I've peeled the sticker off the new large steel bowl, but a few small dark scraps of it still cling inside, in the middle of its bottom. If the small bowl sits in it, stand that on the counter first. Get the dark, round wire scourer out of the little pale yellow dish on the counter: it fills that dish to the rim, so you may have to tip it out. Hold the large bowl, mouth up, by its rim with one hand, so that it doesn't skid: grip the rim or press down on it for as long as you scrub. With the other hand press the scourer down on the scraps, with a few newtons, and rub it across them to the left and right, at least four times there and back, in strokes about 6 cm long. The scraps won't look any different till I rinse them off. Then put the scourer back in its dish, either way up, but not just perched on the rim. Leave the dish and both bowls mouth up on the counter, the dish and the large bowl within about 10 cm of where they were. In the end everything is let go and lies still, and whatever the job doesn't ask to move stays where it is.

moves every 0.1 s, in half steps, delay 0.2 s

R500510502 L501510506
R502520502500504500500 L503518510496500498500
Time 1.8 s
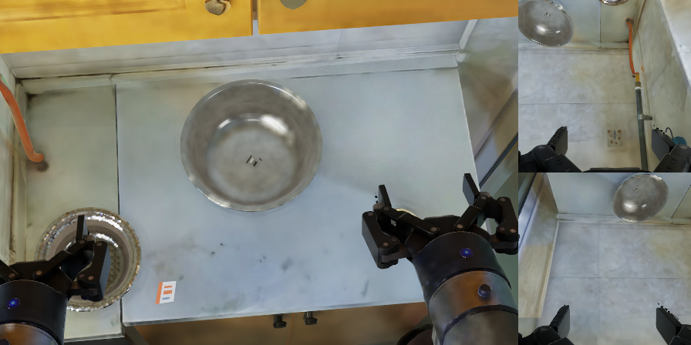C571 R543714329490555583401500488088 L442715316489555583401498488088

R503554506500508500500 L507546527491502495500
R507578511500512500500 L512568538487502492500
R508610515502516500500 L516596554483504492493
R508620515502518500500 L519606561481504490493
R508632515502518500500 L518616567477504489489
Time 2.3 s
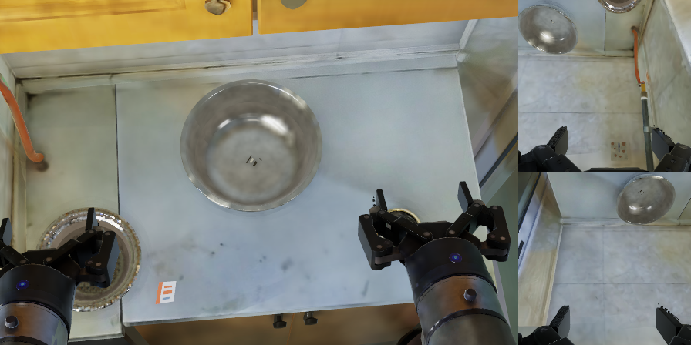C571 R544725330495555583400500493088 L443724322492560580401501489087

R510630515500518500500 L518616565477504487500
R510632517500520500500 L518616565477504489493
R508630517500520500500 L518616565479506487500
R508632515502520500500 L520614565479506489493
R510632515502518500500 L518612565479504487500
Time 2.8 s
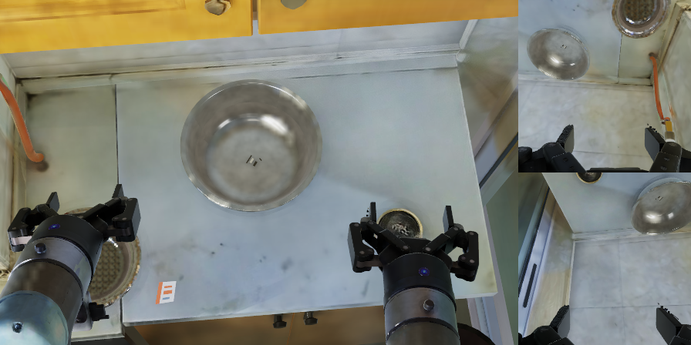C571 R546754334508554584400500509088 L448750336501573568401508492075

R510634515500518500500 L520612565479504489492
R508634515500518498500 L518614567479504487500
R508632513500520498500 L520614567479504489492
R508632515502520500500 L518614567479504487500
R510630517502520500500 L518612565479504489493
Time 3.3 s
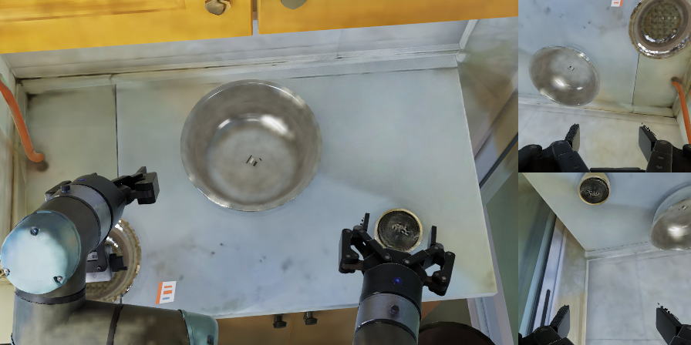C571 R548784338520552583403501524088 L453777351511583555402516494065

R510632517502518500500 L518612565479504487500
R510630515500518500500 L520612565479504489493
R510630515500520500500 L518614565479504487500
R508630515502520500500 L518614565479506487493
R508630515502520498500 L518616565479504487500
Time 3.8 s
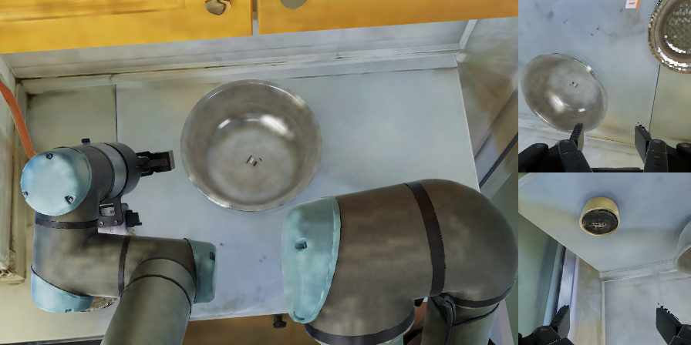C571 R551815341533552579408501538088 L457803366520590540403525494056

R508622515502518500500 L517608560479504489493
R508610513502516500500 L516600554481504492500
R507588511502512500500 L511578542485504492494
R505572507500510498500 L510564533489502493500
R502544504500506500500 L506540521493500495500
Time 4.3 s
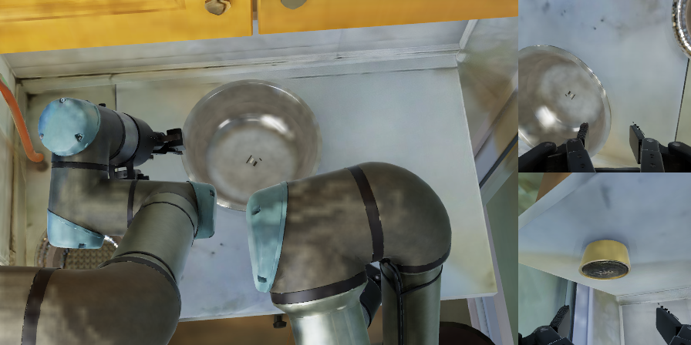C571 R553842345544550574414500551088 L461827380529592524405532493046

R502530502 L504528515
R500512502 L501512506
R502506502 L500506504
hold
hold
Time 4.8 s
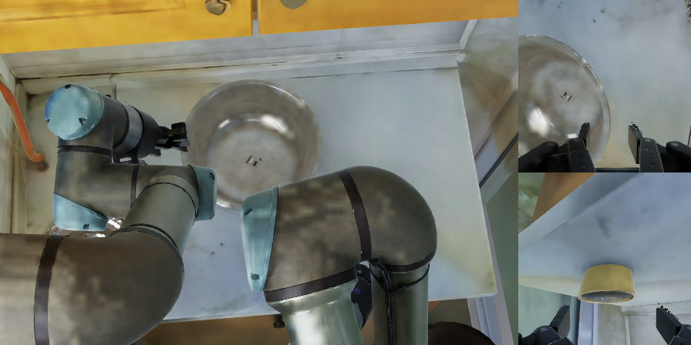C571 R553851346547550573416500554088 L462834384532593520406534492044

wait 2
R503508504
R507516509
R516532518
R519542524
R523546527
R521540527
R521526527
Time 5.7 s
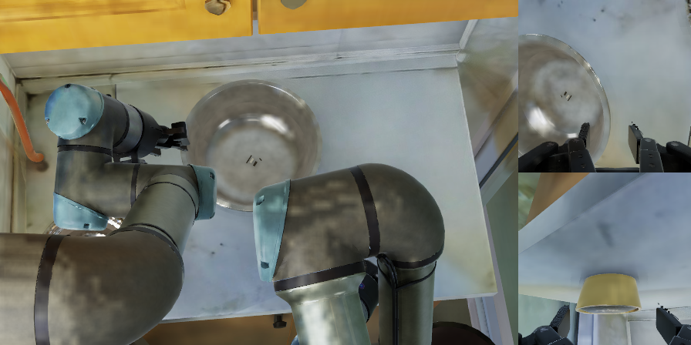C571 R556855349547550573416500554088 L462834384532593520406534492044

R519518526
R519512524
R519512524
R514510520
R510508515
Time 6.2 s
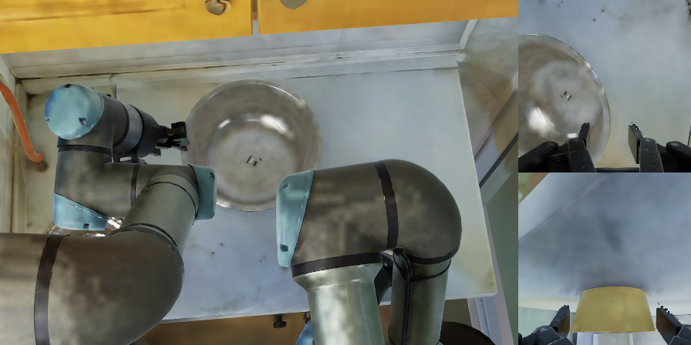C571 R561862355547550573416500554088 L462834384532593520406534492044

R505504509500502500460
R503502504500502500460
R502500502500502500460
R500500502500500500460
R500500502500500500460
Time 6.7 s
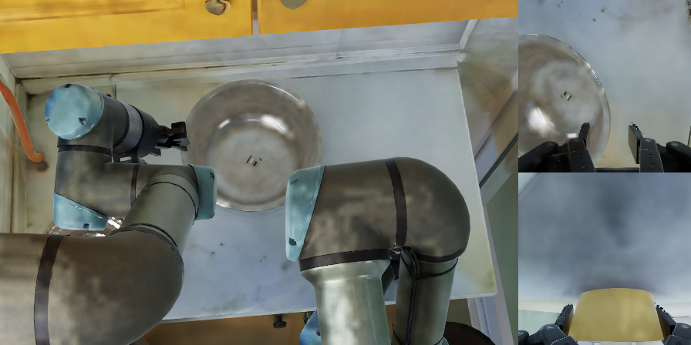C571 R563863358548550572417500555081 L462834384532593520406534492044

R500500500500500500460
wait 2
R500490500498498496490
R500482500497496494490
R494470499483480472490
R488466499472464452490
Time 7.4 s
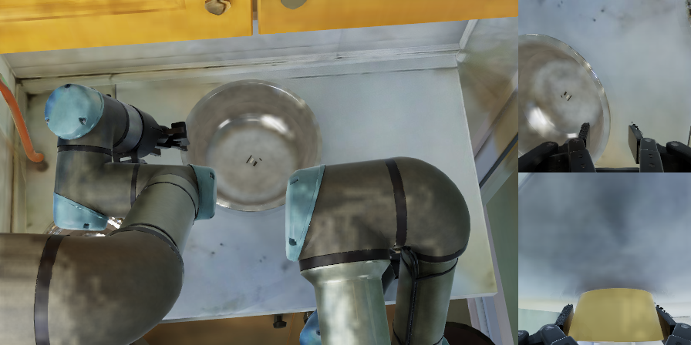C571 R563862358548550572416501555081 L462834384532593520406534492044

R476466499459444426490
R470470498454436418490
R462474497451430407490
R462476497451430403490
R460486497454428400490
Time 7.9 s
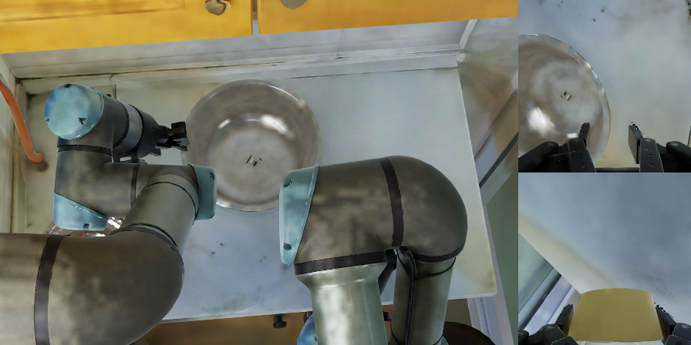C571 R558855358544548576417553515081 L462834384532593520406534492044

R462494495454430400490
R468500496459436406490
R474502497462444411490
R484506498469454424490
R488508499472460430490
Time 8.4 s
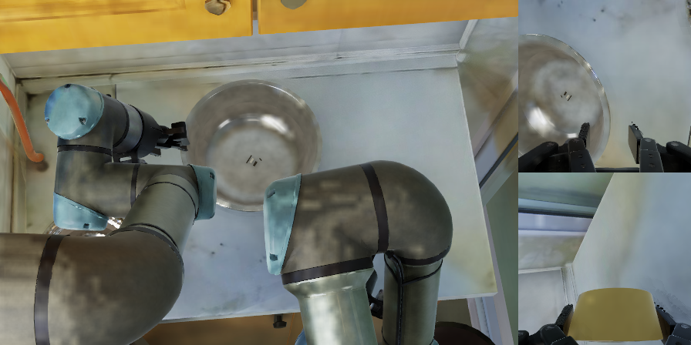C571 R550853358537545581486589457081 L462834384532593520406534492044

R496508500479468443490
R498508500482472449490
R500508500486480462490
R500508500488484468490
R500506500492492483490
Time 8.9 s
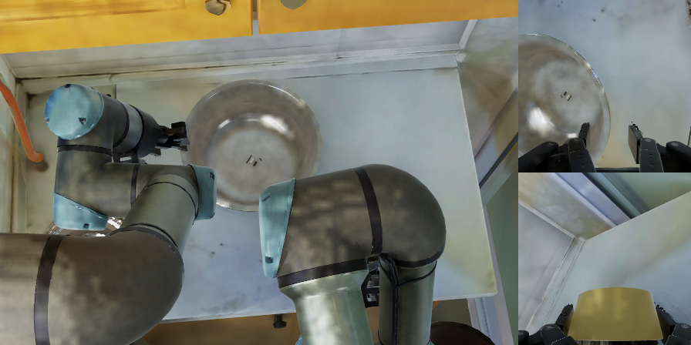C571 R548854357535543583542572445081 L462834384532593520406534492044

R500504498497496492490
hold
hold
hold
hold
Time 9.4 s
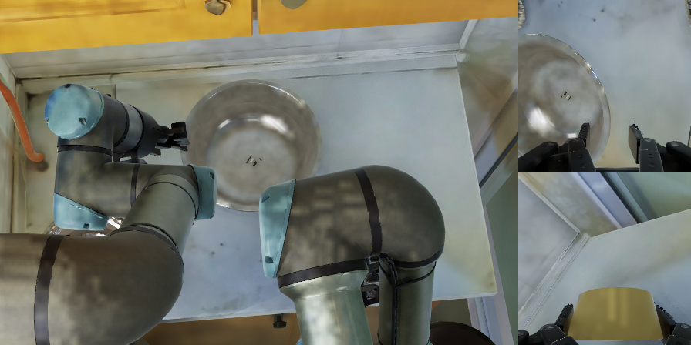C571 R548855357536542583552565445081 L462834384532593520406534492044

R502492500508512519490
R506484501514522538490
R514476502526540568490
R522476501534550583490
R530482504543562598490
R534490502544566600490
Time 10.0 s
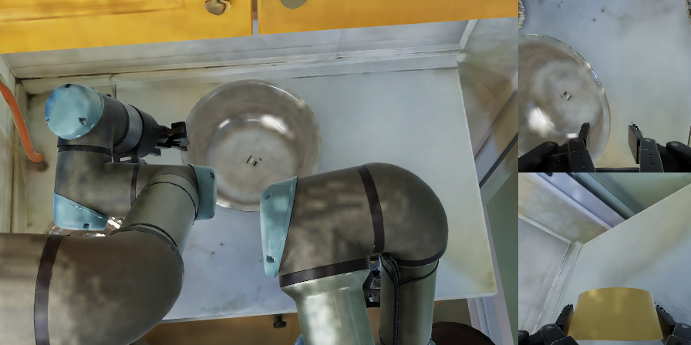C571 R550853357537544582522582447081 L462834384532593520406534492044

R536500504546568600490
R536506502549568599490
R534518504551570597490
R532528504553570597490
R526536503553568593490
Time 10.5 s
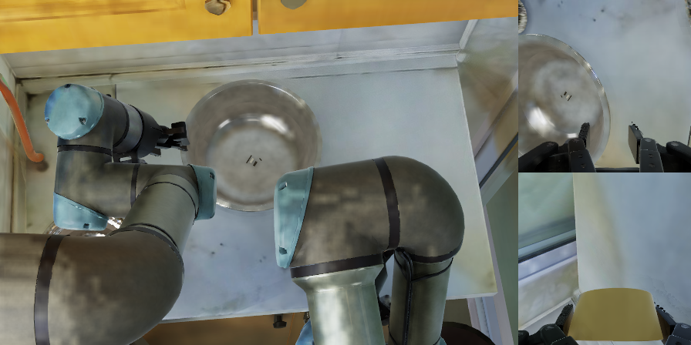C571 R557852358544547577435575491081 L462834384532593520406534492044

R522538501551566591490
R514536500541552574490
R508534499533538556490
R502526500517518528490
R502516500507508511490
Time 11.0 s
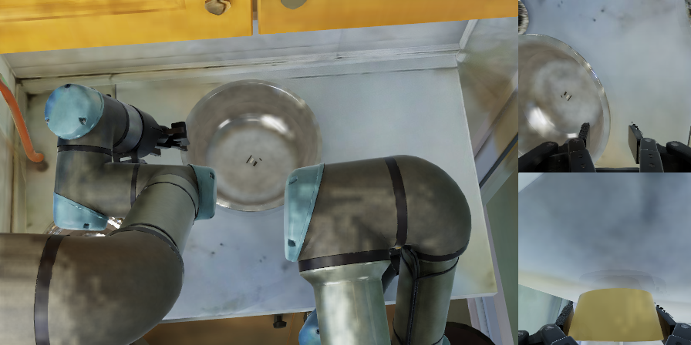C571 R562860358548550572414510550081 L462834384532593520406534492044

R502508500500500500514
R502504500500500500507
R497492496500500500507
R493482489500500500505
R485458476
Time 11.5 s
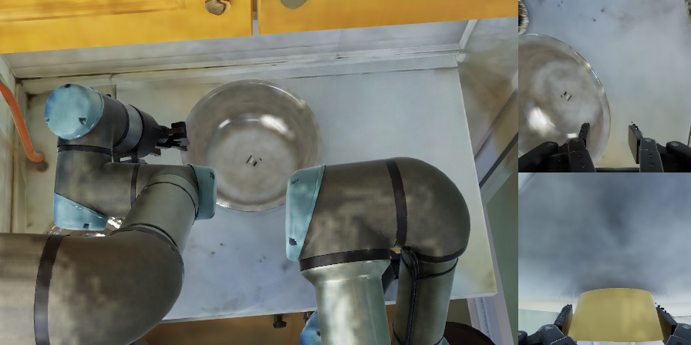C571 R563863358547550573416500555083 L462834384532593520406534492044

R478442467
R466438464494492501500
R462448467486482502500
R446468477469460502500
R436482482459444503500
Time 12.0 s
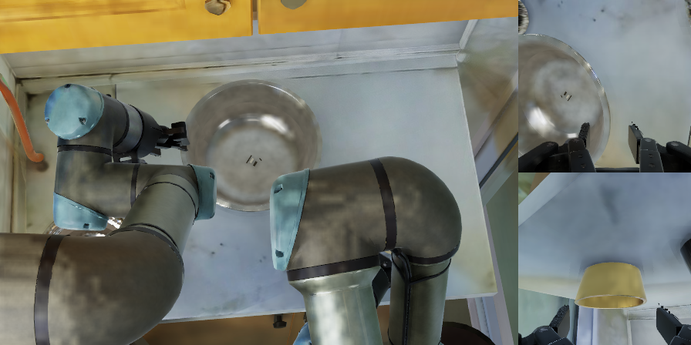C571 R558853352545552573415501552088 L462834384532593520406534492044

R429492485451434504500
R431492486451434506500
R431492486451434506500
R431492486451434506500
R437492486457440505500
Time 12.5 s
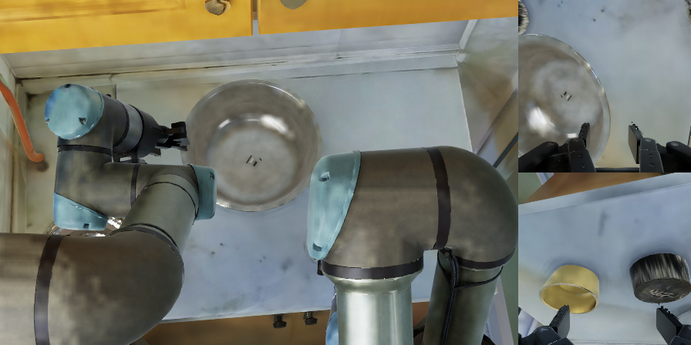C571 R543850348511577563401508507088 L462834384532593520406534492044

R445492487463448504500
R465494492475464503500
R478494497484478502500
R492498501494492501500
R496498502
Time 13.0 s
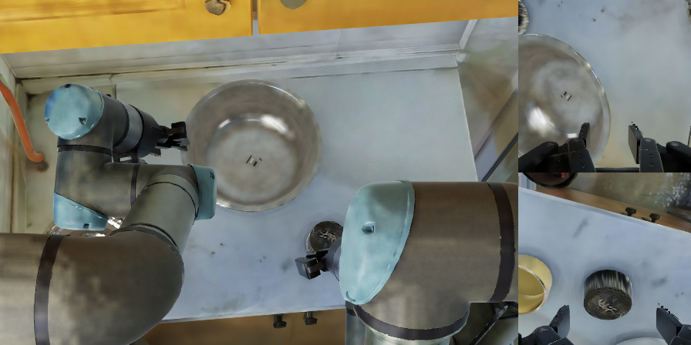C571 R530849345487592537406501465088 L462834384532593520406534492044

hold
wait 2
R500506504 L504506500
R499512510 L506514503
R499528522 L511530507
R498536532 L515544512
